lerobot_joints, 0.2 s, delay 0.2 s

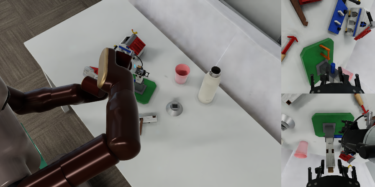R joints 108 11 -116 -74 -38 -36 33, 559 39 180, 44 24 -86, -48 88 0, 37. L joints -26 -3 36 -90 -83 -58 71, 538 75 84, 70 16 -69, 63 33 71, 25. Camera 154 -519 1218, 30 39 -87, 80 -60 0
{"right_j1.pos": 108.3, "right_j2.pos": 10.6, "right_j3.pos": -115.6, "right_j4.pos": -73.5, "right_j5.pos": -37.9, "right_j6.pos": -35.5, "right_j7.pos": 33.0, "right_grip.pos": 55, "left_j1.pos": -26.4, "left_j2.pos": -2.7, "left_j3.pos": 35.5, "left_j4.pos": -90.4, "left_j5.pos": -82.9, "left_j6.pos": -57.7, "left_j7.pos": 71.0, "left_grip.pos": 38}

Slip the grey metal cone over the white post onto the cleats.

{"right_j1.pos": 112.2, "right_j2.pos": 22.1, "right_j3.pos": -116.1, "right_j4.pos": -87.3, "right_j5.pos": -43.0, "right_j6.pos": -33.9, "right_j7.pos": 30.1, "right_grip.pos": 79, "left_j1.pos": -22.1, "left_j2.pos": -1.0, "left_j3.pos": 36.6, "left_j4.pos": -96.8, "left_j5.pos": -77.4, "left_j6.pos": -54.0, "left_j7.pos": 72.7, "left_grip.pos": 40}
